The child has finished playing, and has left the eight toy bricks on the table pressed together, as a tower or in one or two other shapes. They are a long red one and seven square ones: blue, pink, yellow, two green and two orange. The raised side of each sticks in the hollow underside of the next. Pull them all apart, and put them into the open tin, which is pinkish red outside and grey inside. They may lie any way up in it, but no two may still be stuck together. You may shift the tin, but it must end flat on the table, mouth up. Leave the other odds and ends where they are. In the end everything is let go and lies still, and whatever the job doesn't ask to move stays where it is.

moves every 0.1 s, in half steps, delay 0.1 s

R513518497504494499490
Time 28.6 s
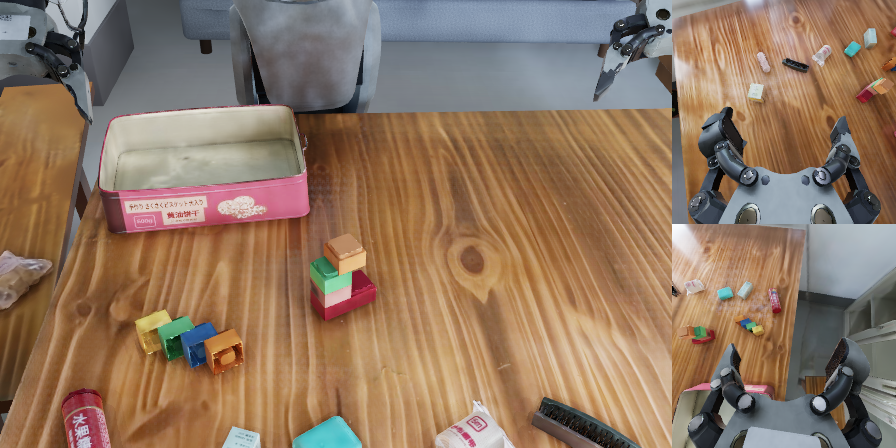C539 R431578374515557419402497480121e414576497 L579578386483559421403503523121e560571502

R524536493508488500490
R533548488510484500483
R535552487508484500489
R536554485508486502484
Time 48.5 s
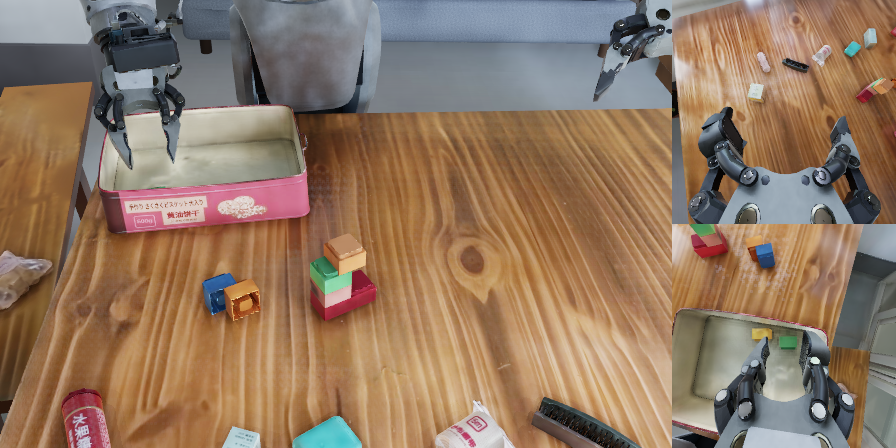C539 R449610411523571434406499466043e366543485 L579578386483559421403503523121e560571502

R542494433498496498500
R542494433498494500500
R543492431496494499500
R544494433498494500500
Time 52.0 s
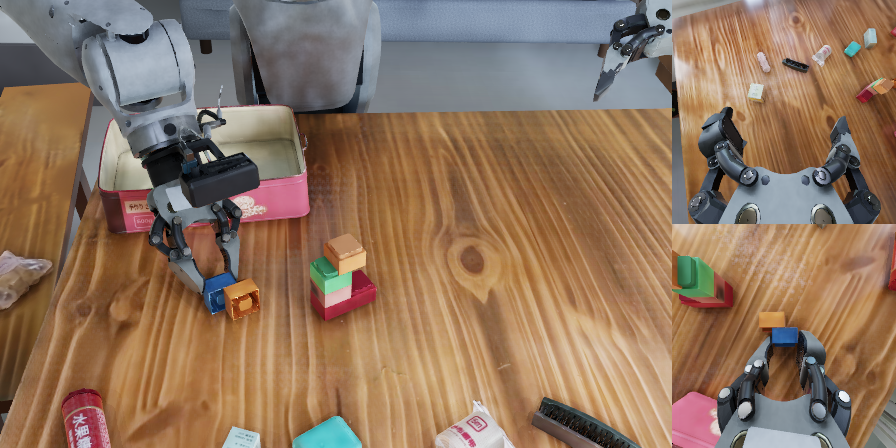C539 R471625377533576444414499449032e393561464 L579578386483559421403503523121e560571502

R502490500533500519490
R502490498533500519490
R503490496532500521490
R503490495532500521490
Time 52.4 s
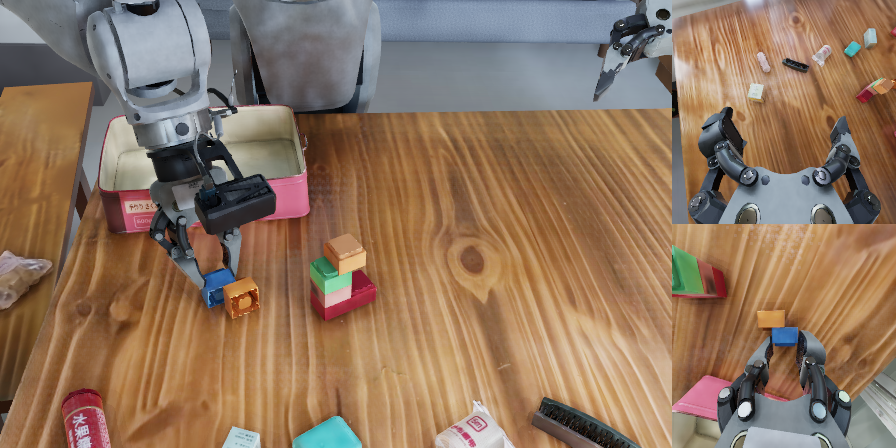C539 R471625378520592466414500449032e399558453 L579578386483559421403503523121e560571502

R503490495533500519490
R500484502533500519490
R494480509531500519490
R497458505516500511490
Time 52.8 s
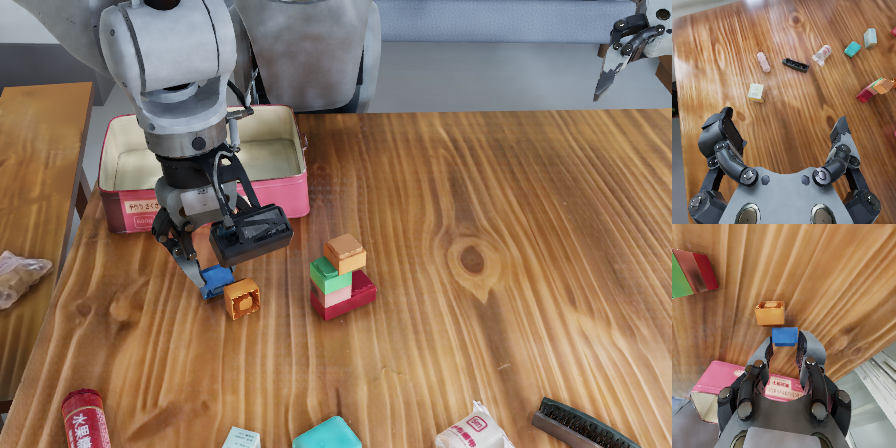C539 R470623380506599491414500449032e409552442 L579578386483559421403503523121e560571502

R499438504
R500424500e471454474
R499418494e465432462
R491446486
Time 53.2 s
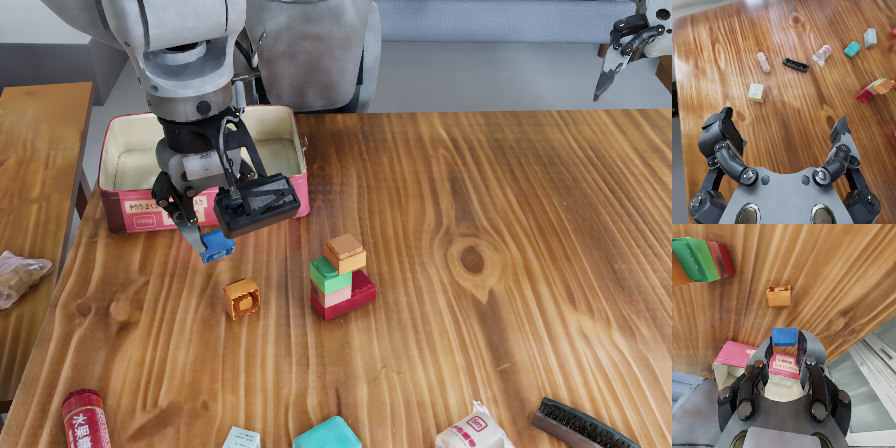C539 R471611382504600497414501449032e409546437 L579578386483559421403503523121e560571502

R492478488
R496500501
hold
hold
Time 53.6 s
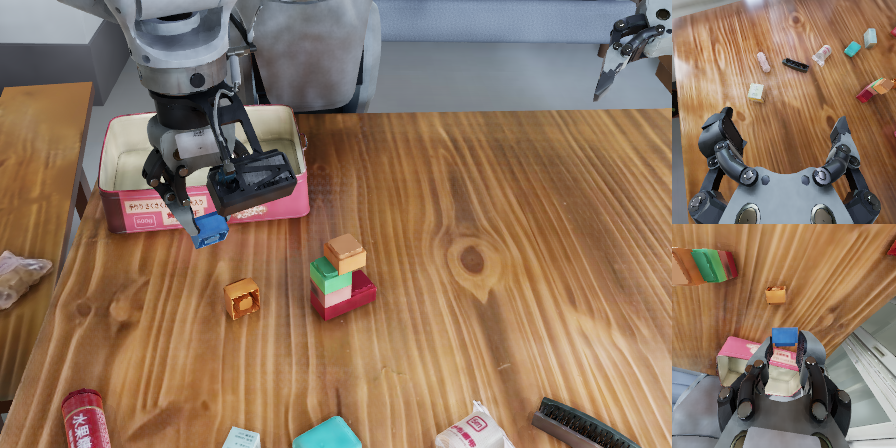C539 R470606380503600495414499449032e406541435 L579578386483559421403503523121e560571502

R487500522493502496490
R477500542483504492490
R466504558482504490490
R463504564482506490490e408492551
R461502563481506492490e412484552
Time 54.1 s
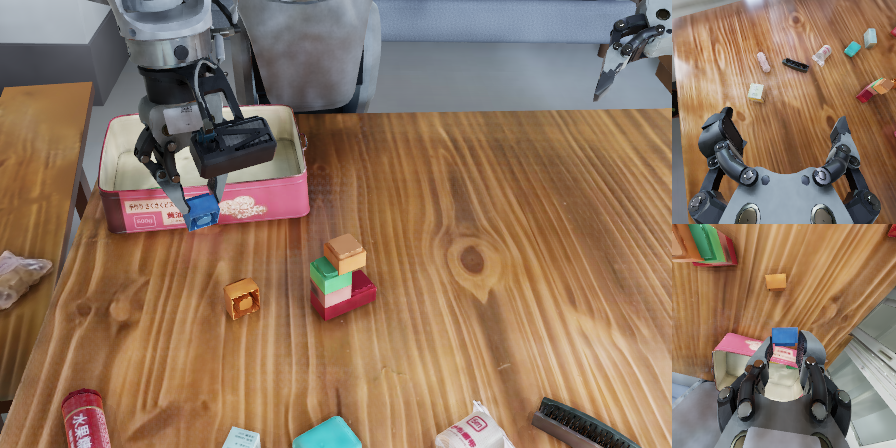C539 R466606388508598483412499452032e394543442 L579578386483559421403503523121e560571502

R458502565481504494490
R460504565479506492490
R461506570481506492490
R462506568483506492490
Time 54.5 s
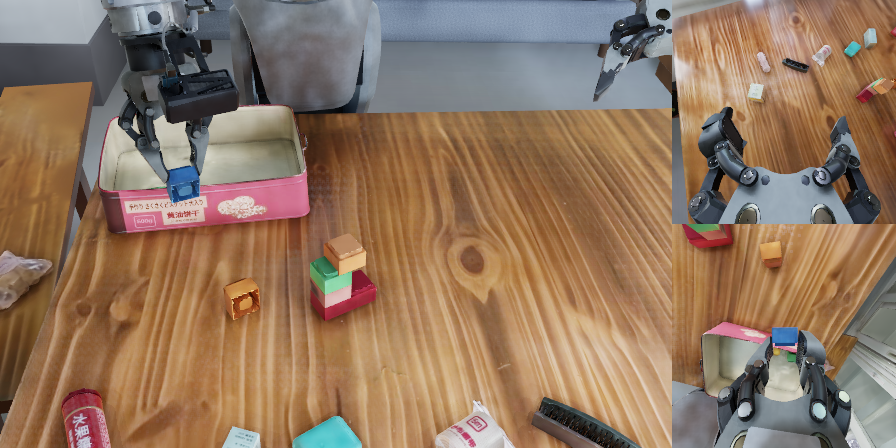C539 R459605400513594467410497456032e379541454 L579578386483559421403503523121e560571502

R464506566484504491490
R464514566481506492490
R462522568483506492490e457494591
R468536567485504493490e466496589
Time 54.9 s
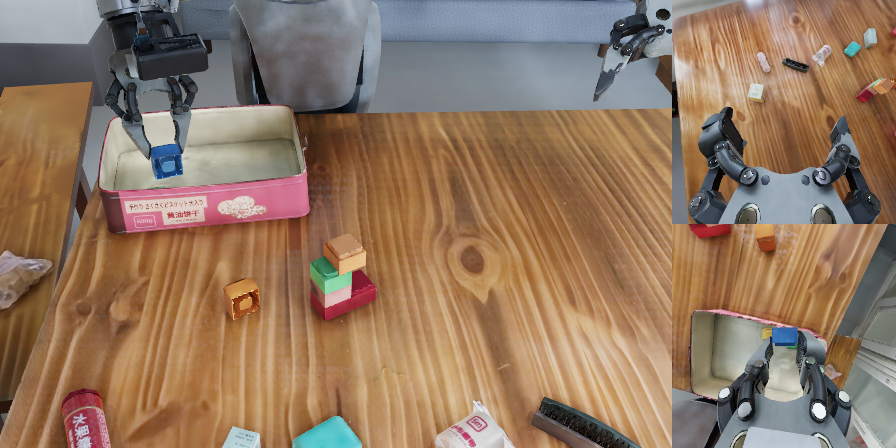C539 R453606411518586452408497460032e369539469 L579578386483559421403503523121e560571502

R470546559485506493490
R479534543493504496490
R483536531496504497490
R490534518491504494490
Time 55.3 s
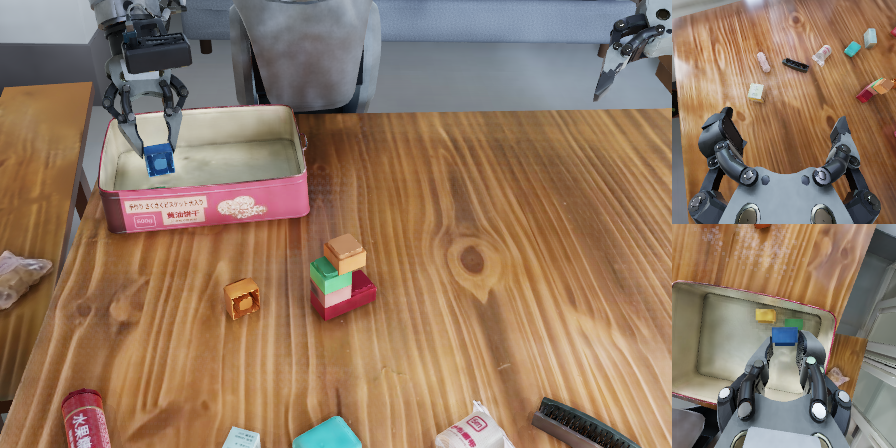C539 R448612420520580443407498463032e364539481 L579578386483559421403503523121e560571502

R487540522493504496490
R490532518494502499490e503512533
R495526515495502497490e503514533
R496520511493504494490
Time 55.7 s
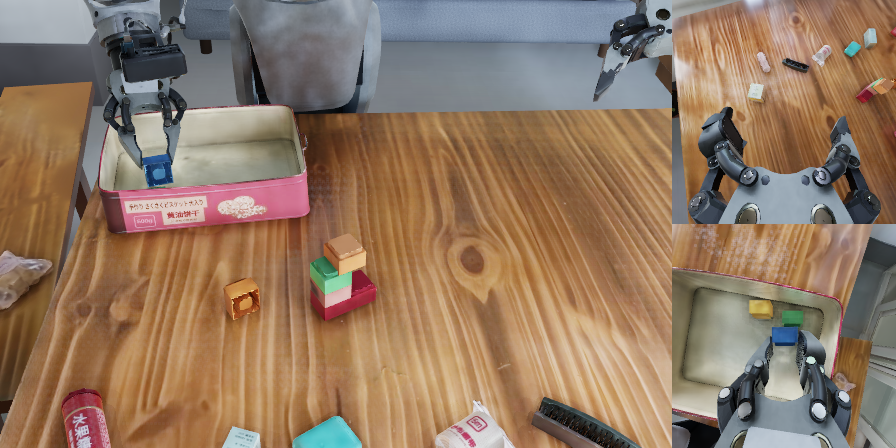C539 R447618422522575438406498465032e364540486 L579578386483559421403503523121e560571502

R496518509495504497490
R496518509495502497490
R499516506493502496490
R496514507
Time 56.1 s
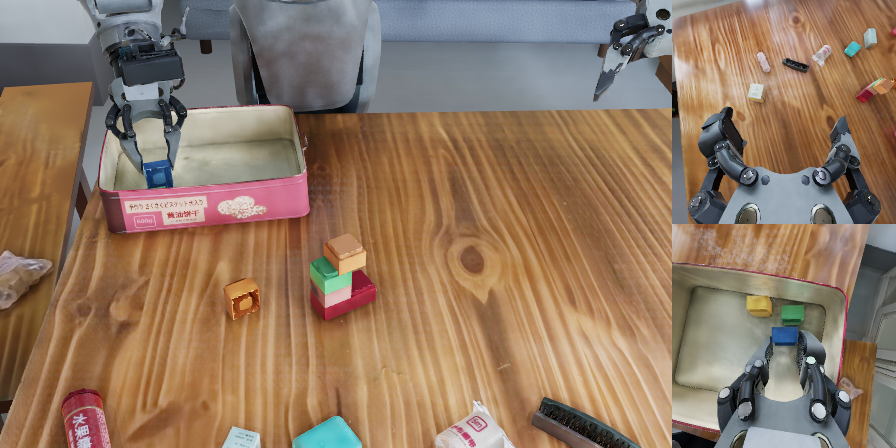C539 R446621424523571433406499467032e365542490 L579578386483559421403503523121e560571502

R499510506500502500514e504510521
R499506504500500500512e504508521
R499506504500500498509
R498504502
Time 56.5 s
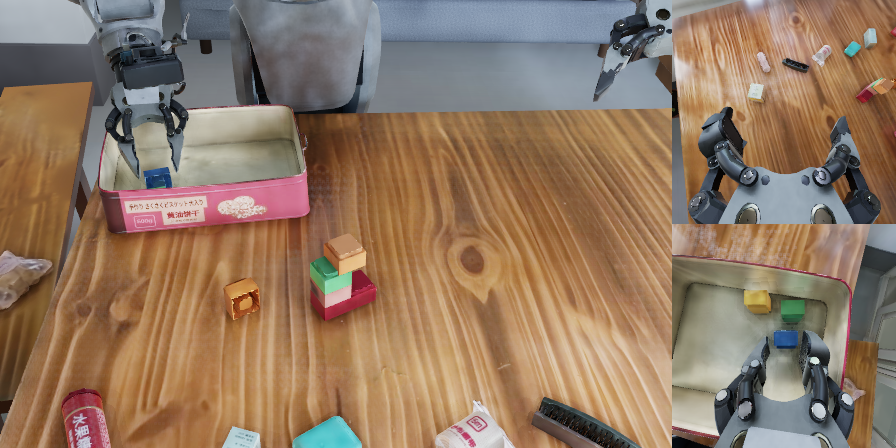C539 R446622425523570433406499467043e365543493 L579578386483559421403503523121e560571502

hold
hold
hold
R500470500
R500438498
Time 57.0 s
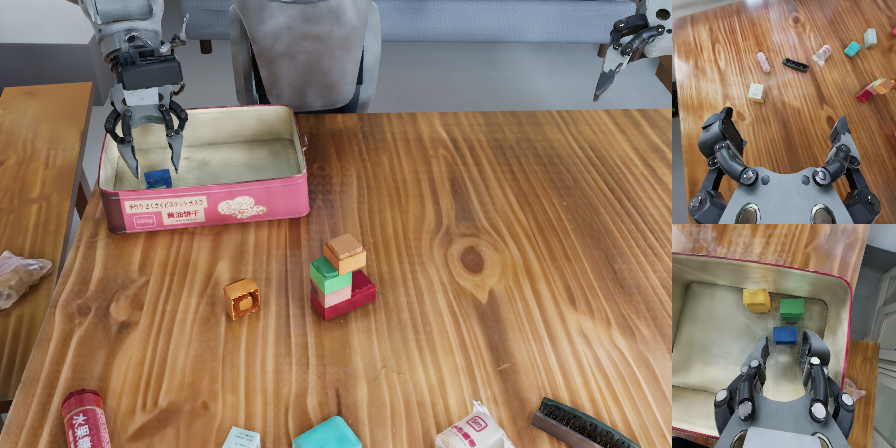C539 R445622425523570433405499467043e365542493 L579578386483559421403503523121e560571502

R512428482500498500500
R519434465502498502500
R529456447502496502500e515526485
R537476436502494500500e528544483
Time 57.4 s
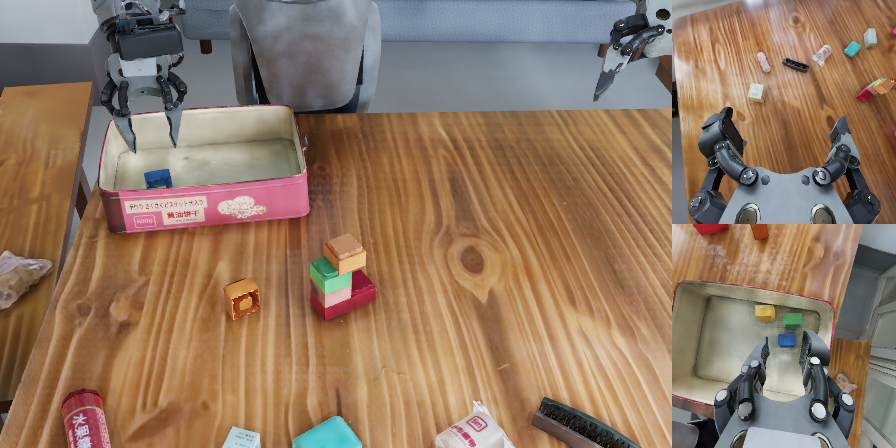C539 R448611422522573435406498466043e364540490 L579578386483559421403503523121e560571502

R537490436504494501500
R540490435504494503500
R540492433504494503500
R542492435504494501500e544546462
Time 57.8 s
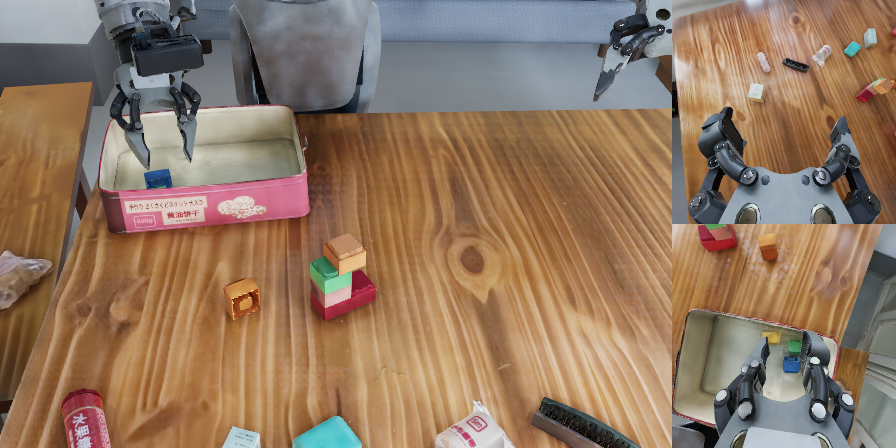C539 R455610410523576440408498461043e370549484 L579578386483559421403503523121e560571502

R540492435504494501500e548542463
R540492435504494501500
R538492434504494503500
R539494437505494503500
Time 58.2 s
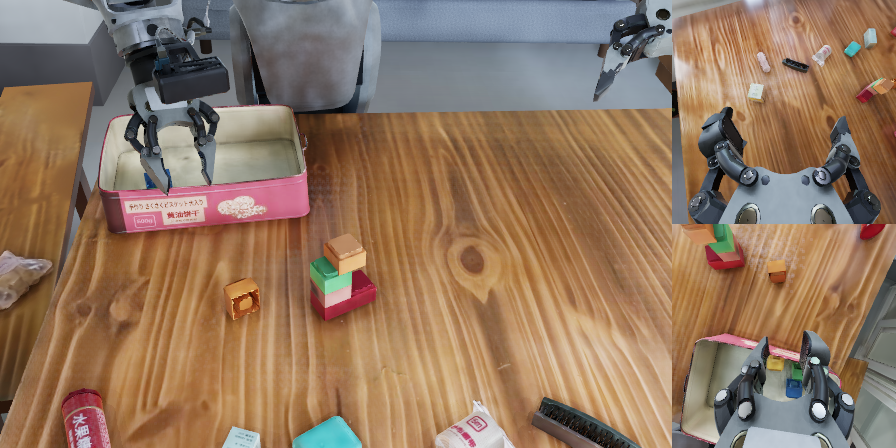C539 R462610398525580445410498457043e379556475 L579578386483559421403503523121e560571502

R541496437506494501505
R541496437506494501505
R539500440505494503500
R538504442505494503500
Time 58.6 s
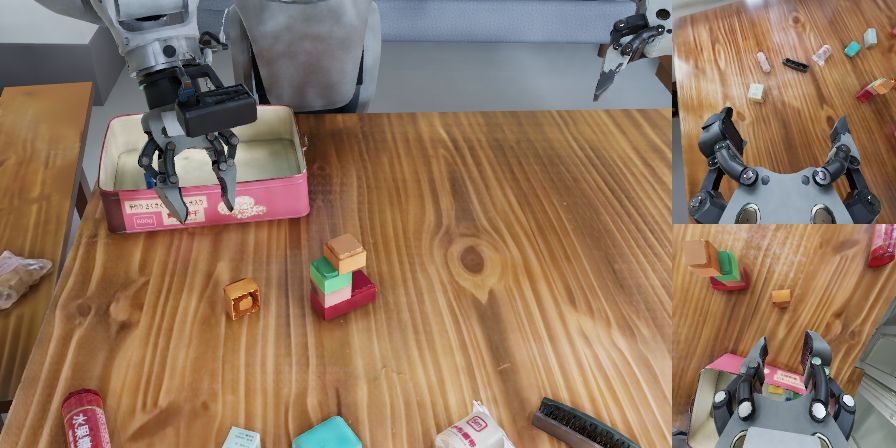C539 R469610387525583450412499453047e388559465 L579578386483559421403503523121e560571502

R526502464
R522506472502496500500
R520516473504494501500
R518516473e534508484
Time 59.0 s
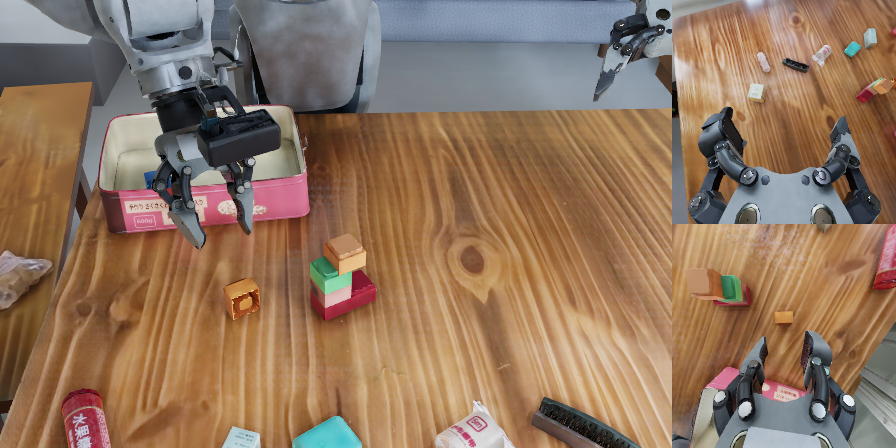C539 R474612379526585454414499450048e395559458 L579578386483559421403503523121e560571502

R517510477502498502500e529506488
R513510484504498501500
R511508486
R508508489502498500500
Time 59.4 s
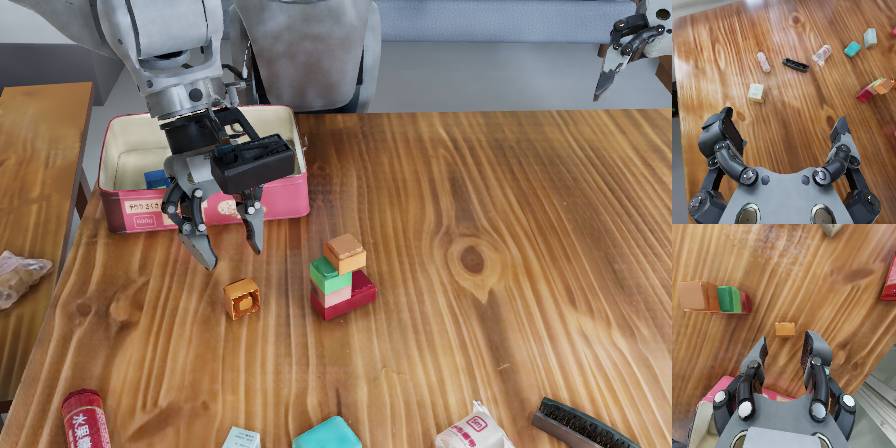C539 R477615375526586456415499448048e400560456 L579578386483559421403503523121e560571502

R508506489
R508508489502498502500
R508508489504496503500
R507504493
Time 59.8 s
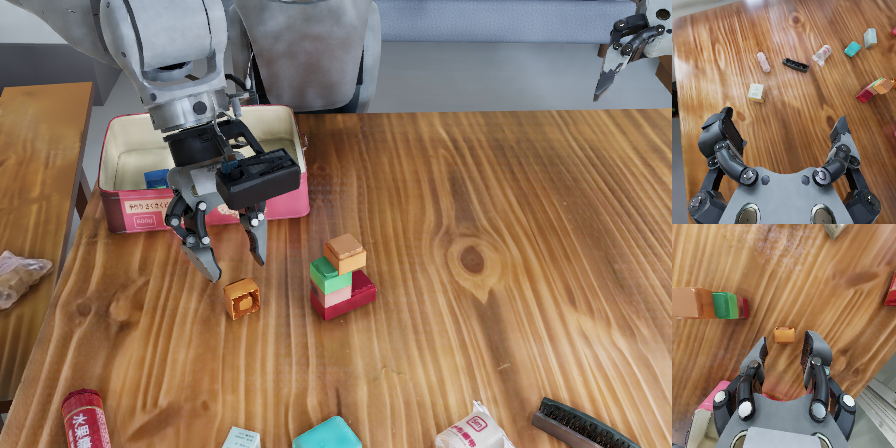C539 R478617373526587458415499447048e402560454 L579578386483559421403503523121e560571502

R503500496
hold
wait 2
R502518500500502500500
R502536500
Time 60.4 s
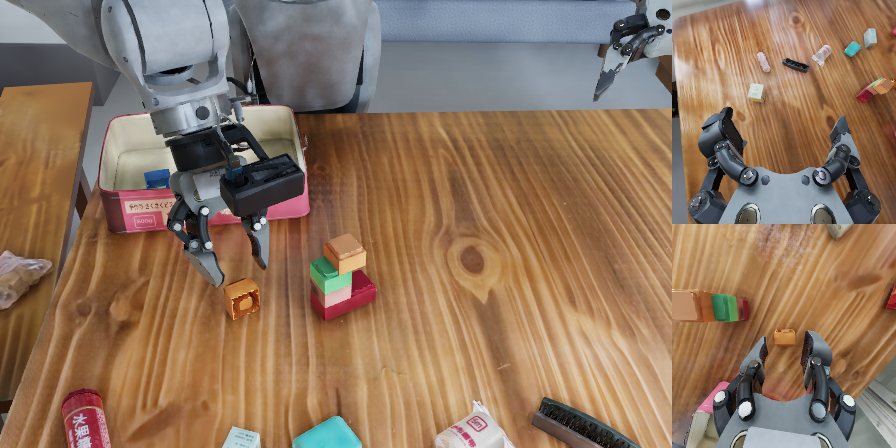C539 R478618372526587458416499446048e404560453 L579578386483559421403503523121e560571502

R502546502500504500500
R501546504
R501528504502502500471
R499512504502500500471
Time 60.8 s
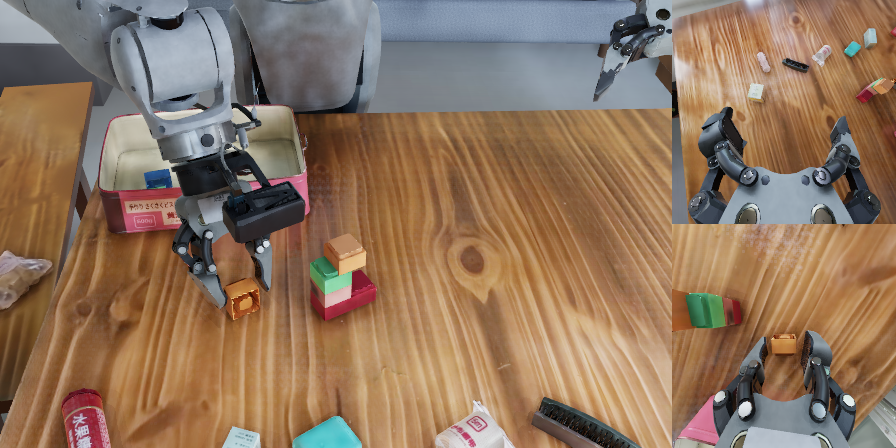C539 R478625372525587458414499448043e406562454 L579578386483559421403503523121e560571502

R502502502500500500482
R500502500500500500486
R500502500500500500486
R500502502500500500486
R500466502
R500432502
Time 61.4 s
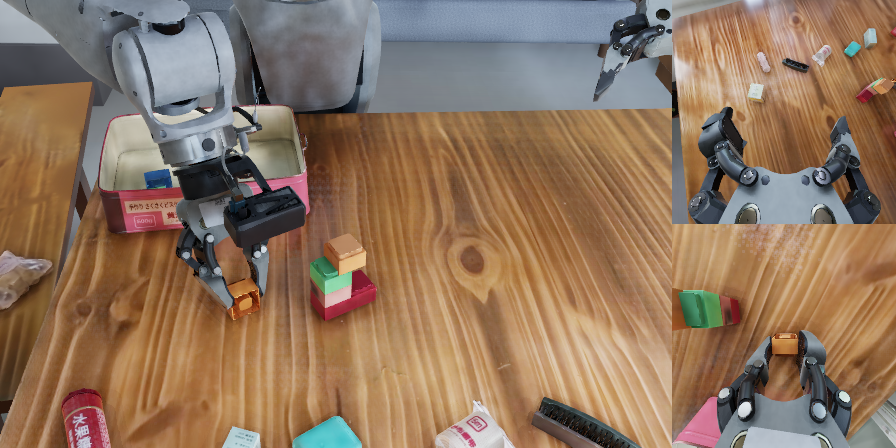C539 R479626373525588458415500448033e406561454 L579578386483559421403503523121e560571502

R500402492
R498394489
R500432490
R500472492
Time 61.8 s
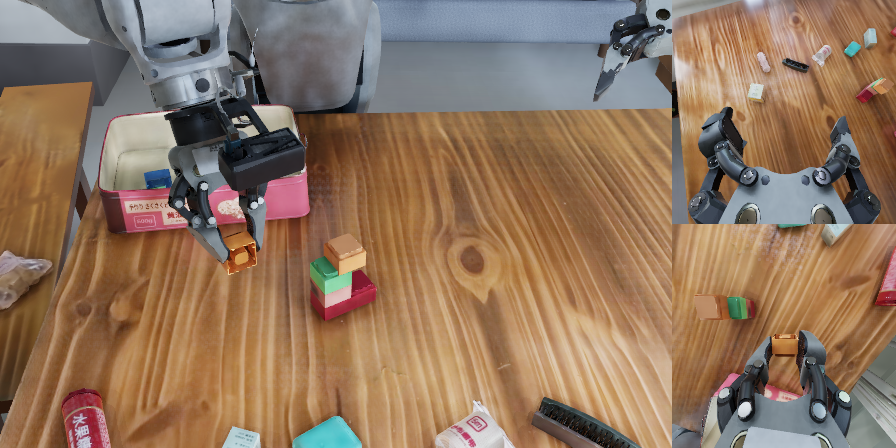C539 R479610373525588459415500448033e403559452 L579578386483559421403503523121e560571502

R496496497
hold
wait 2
R490498520500490502490
R479498543502480502490
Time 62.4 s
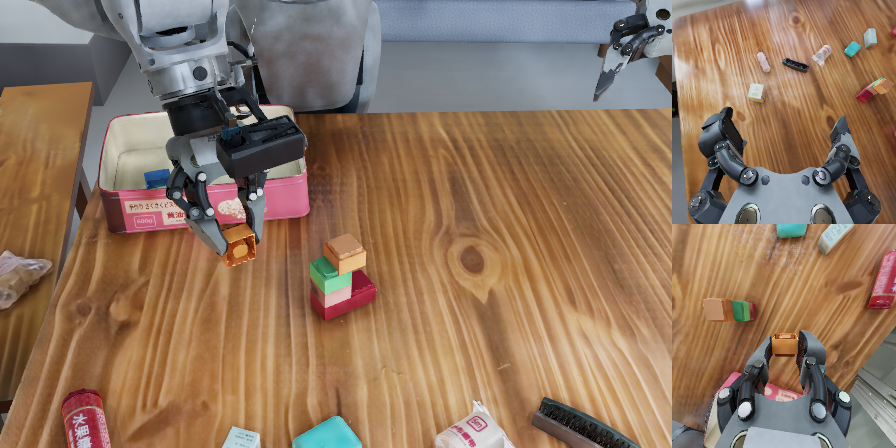C539 R478607373526587458415499447033e401558452 L579578386483559421403503523121e560571502

R470504559502476502490
R467504561501476504490
R465504560501476504490
R467504563501476504490
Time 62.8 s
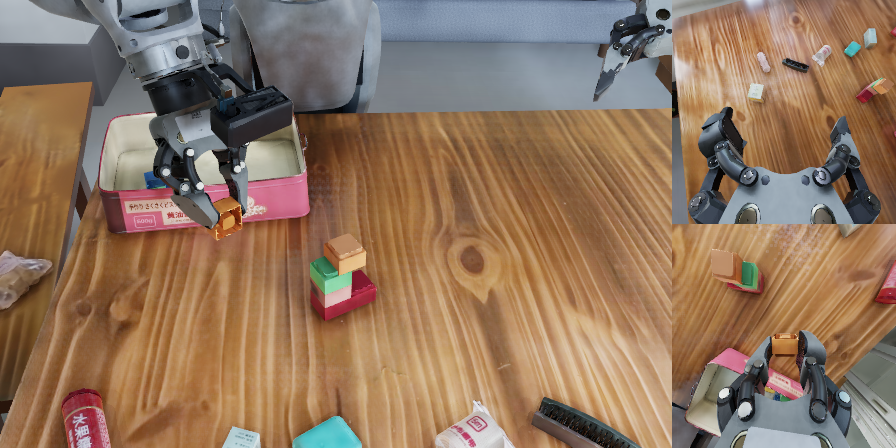C539 R474607384531588464426498433033e392556457 L579578386483559421403503523121e560571502

R465504562503476505490
R467502563503476505490
R467502561501476504490
R467504563502476502490
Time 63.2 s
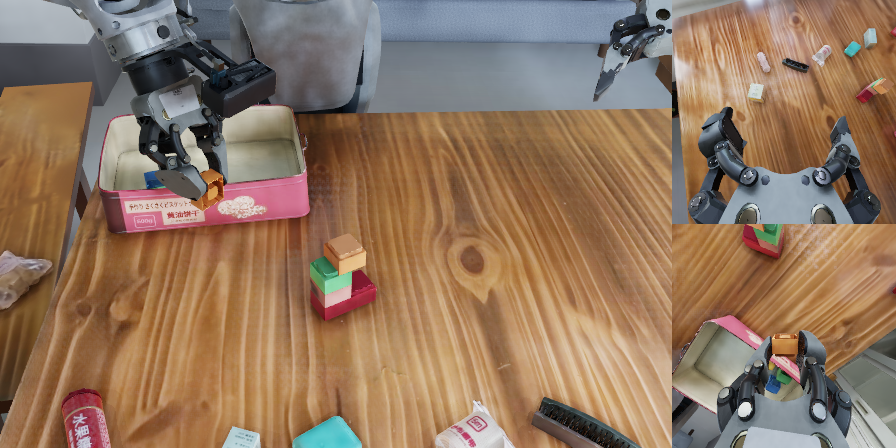C539 R468607397534589471439497421033e382552462 L579578386483559421403503523121e560571502

R467504563502476502490
R465504562501476504490
R467502563503476505490
R467504563503476505490
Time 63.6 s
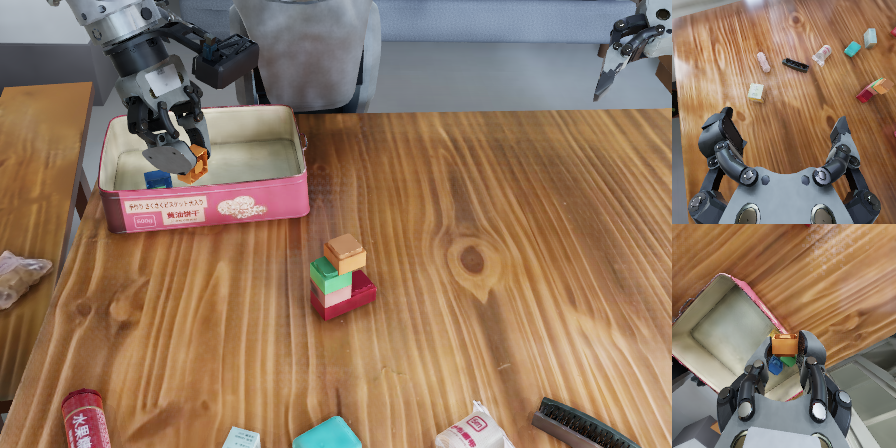C539 R462607409537590478454497411033e373546468 L579578386483559421403503523121e560571502

R467504563501474504490
R466504565503474505490
R466508565503476505490
R468514565504476503490
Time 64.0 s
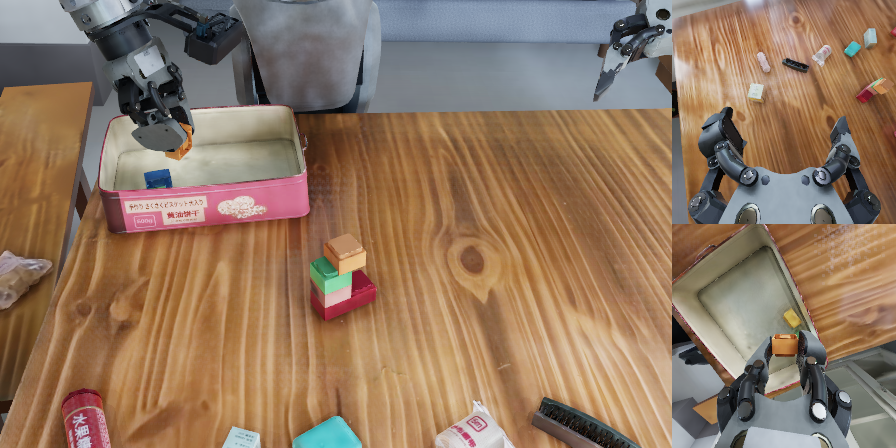C539 R457607421539591486472497404033e366539474 L579578386483559421403503523121e560571502

R469528561503476505490
R471538551503478505490
R483528535504486503490
R487530522502488502490
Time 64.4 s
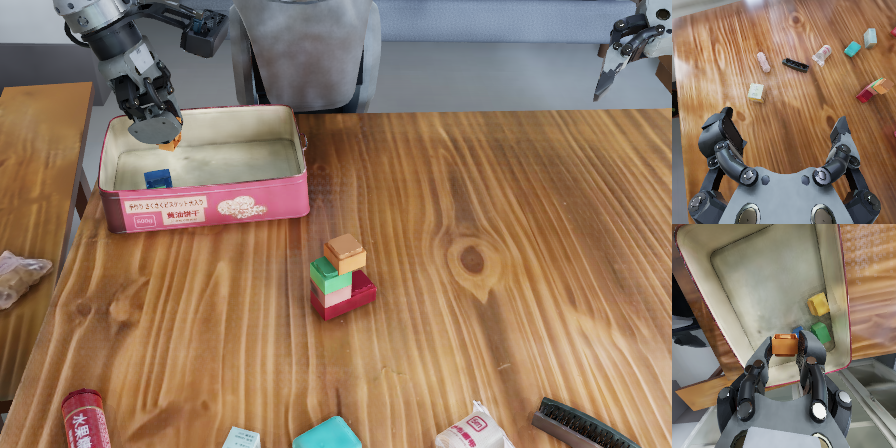C539 R452612432538592493488498401033e362533478 L579578386483559421403503523121e560571502

R493534515502486502490
R494538517504488503490e507520506
R500530512502490500490
R500522510502490500490
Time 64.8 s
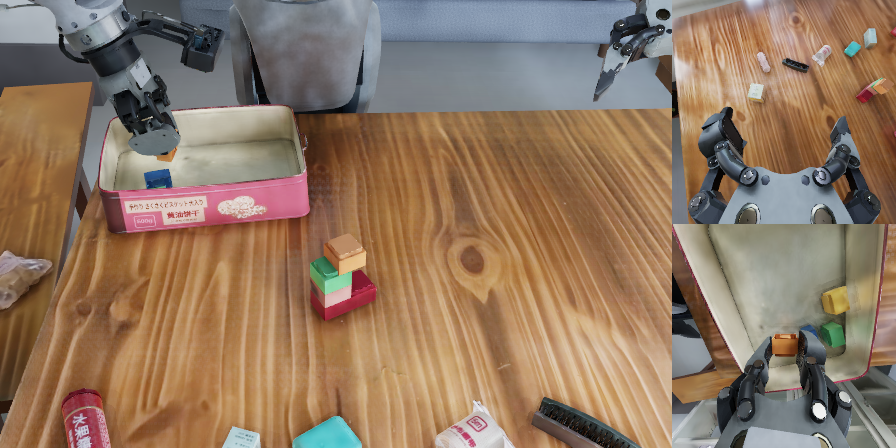C539 R450618434537593497497498400033e363535478 L579578386483559421403503523121e560571502

R499518506502490500490
R501518506502490500490
R499516504500492500490
R502514502500492500490
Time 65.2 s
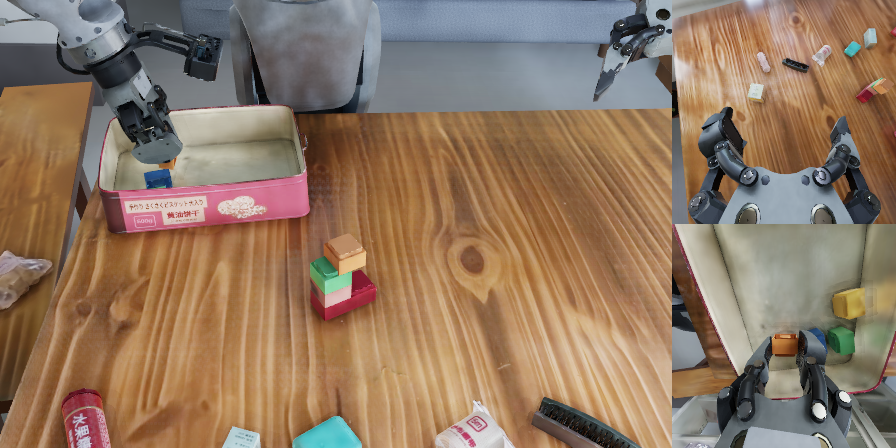C539 R449622436537593501504499400033e364537478 L579578386483559421403503523121e560571502

R501510504502494500490
R502508502500498500514
R502508500500500500511
R502506502500500500508
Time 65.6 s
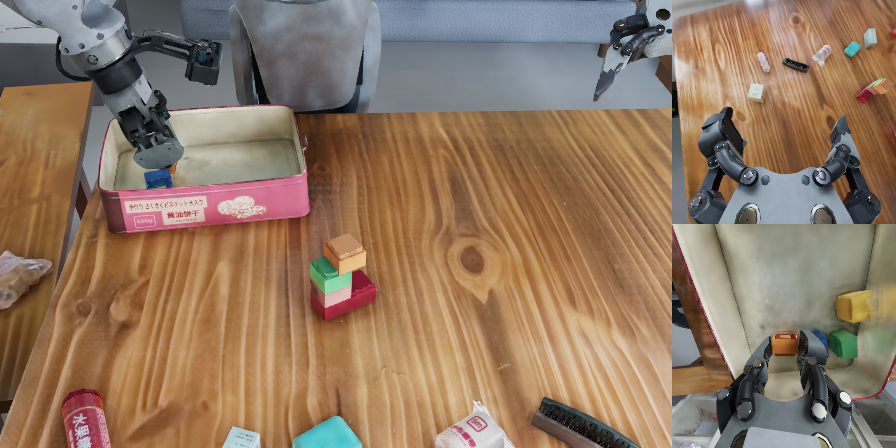C539 R449623436536593502507499400039e364538478 L579578386483559421403503523121e560571502

R501504504
R501502504
R501502504
R501502504
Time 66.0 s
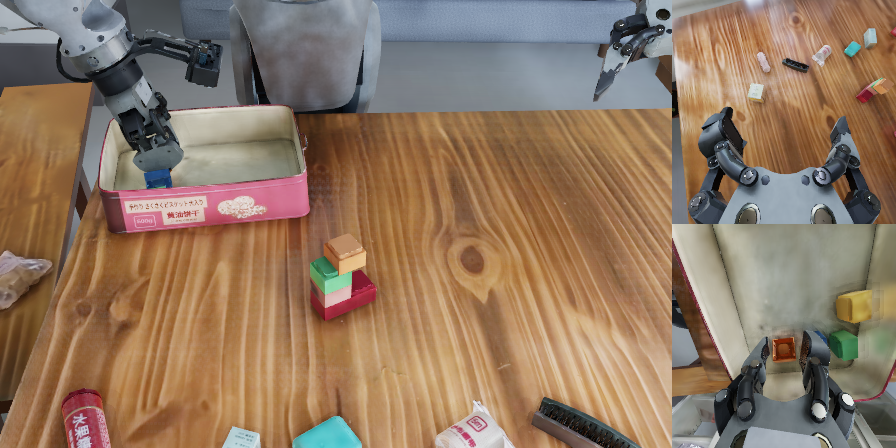C539 R449624436536593501507499400043e365538478 L579578386483559421403503523121e560571502

R501502504
hold
hold
hold
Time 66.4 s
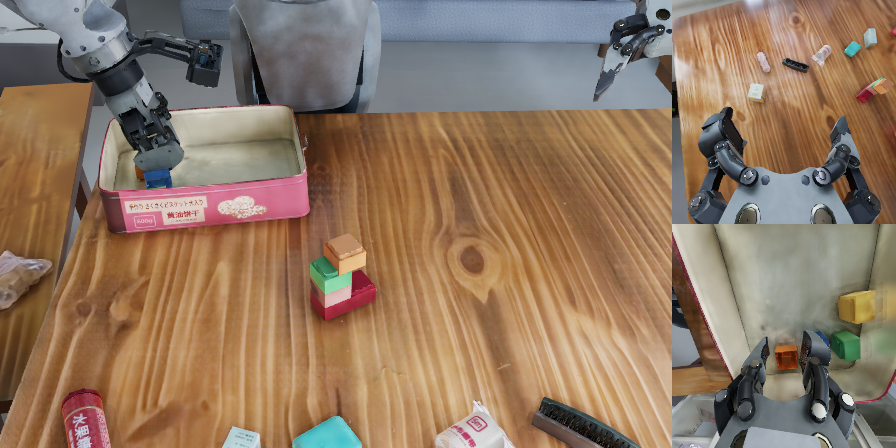C539 R450624436536593502507499400043e364538478 L579578386483559421403503523121e560571502

hold
R500468500
R500434498
R510426480494492501500
R519434467491486504500
R530456463487478505500
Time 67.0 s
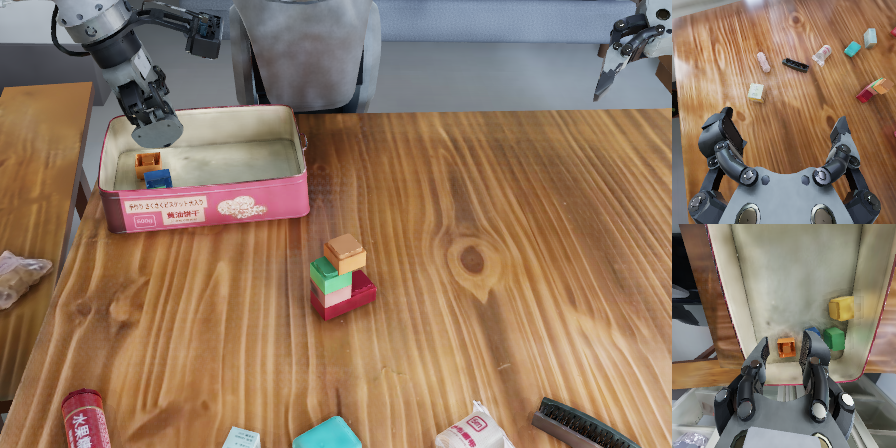C539 R451614436535594503511499401043e364535476 L579578386483559421403503523121e560571502

R537472459480470506500
R538484463480468506500
R538490463482468507500
R536492462482466509500
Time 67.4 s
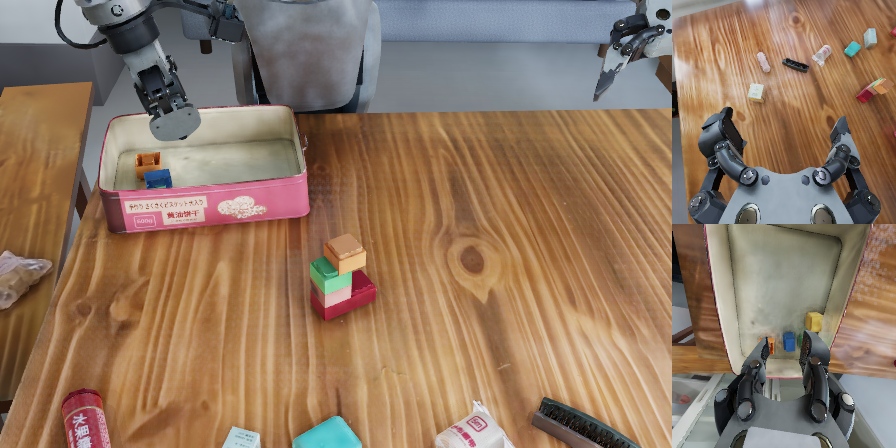C539 R457609430530596499532489406043e369541470 L579578386483559421403503523121e560571502

R539492461482466509500
R538490463482468507500e531502447
R538492463482468507500e528490444
R533492460480466510500
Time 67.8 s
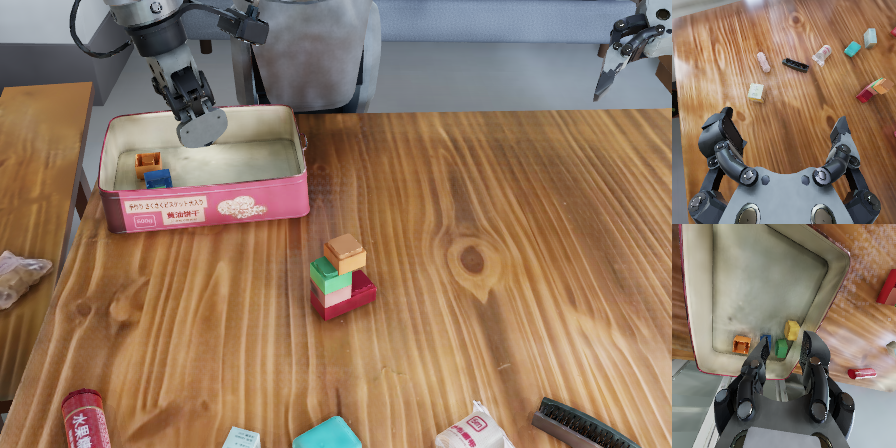C539 R464608423525597493554481418043e376544461 L579578386483559421403503523121e560571502

R534492462480468508500
R538492465482468509500
R531492459482466511500e528434420
R531490457480466510500e532432425
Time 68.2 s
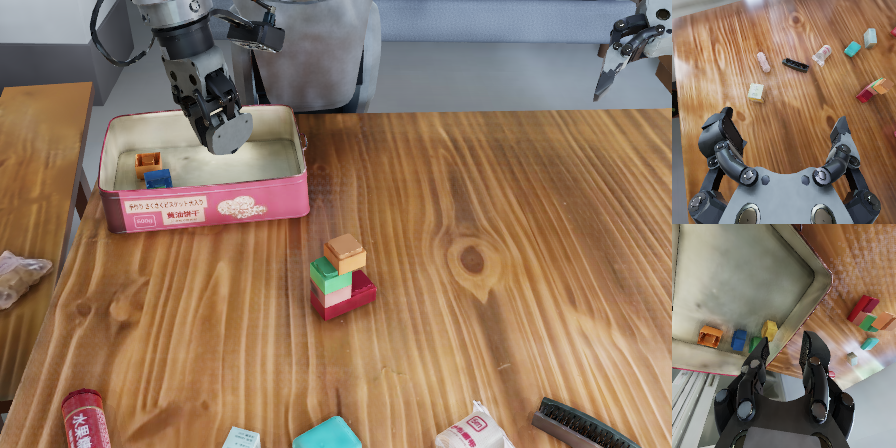C539 R471607417522597487573475436043e381539450 L579578386483559421403503523121e560571502

R528492455479468512500
R531494459480466510500
R535494460482466511500e543444448
R532496462482468511505e547446450
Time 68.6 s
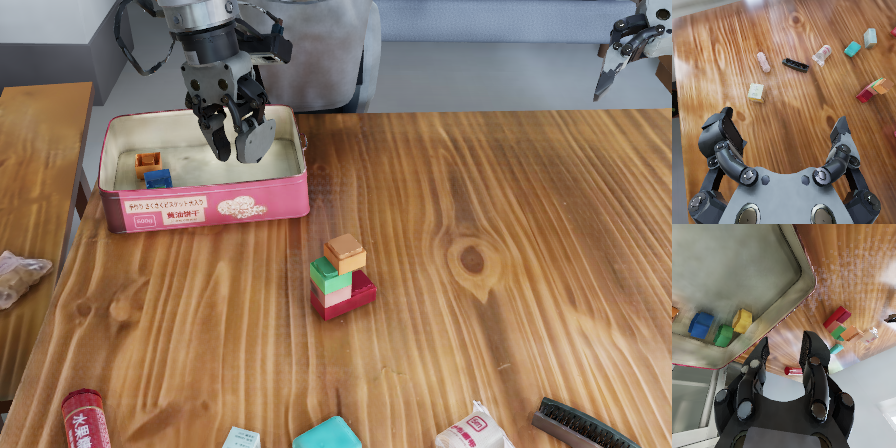C539 R477607411519596479587473459043e388529438 L579578386483559421403503523121e560571502

R533494458480466510505
R532496462482466511500
R532498462482468511500
R532500462482468511500e556440464
